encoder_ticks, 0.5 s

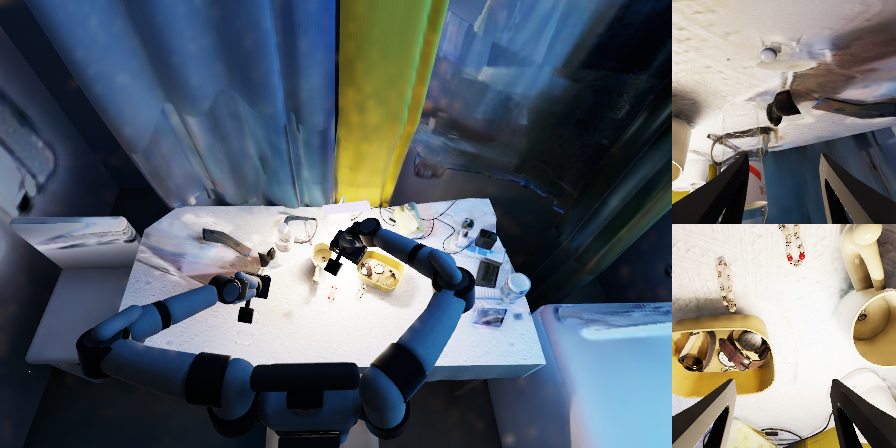R joints -82 39 -85 -90 -12 -11 -65, 459 -102 176, 7 -2 -100, 55 84 3, 59. L joints -77 72 -92 -127 -77 -23 -46, 378 191 170, 52 8 -85, 13 98 17, 44. Camera -138 -41 1267, 55 -2 -83, -2 -100 1
1112,2489,1085,1025,1910,1917,1313,59,1171,2871,1006,602,1171,1785,1522,44

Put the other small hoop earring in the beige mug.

1101,2534,1084,1014,1948,1885,1291,60,1171,2871,1006,602,1171,1785,1522,45
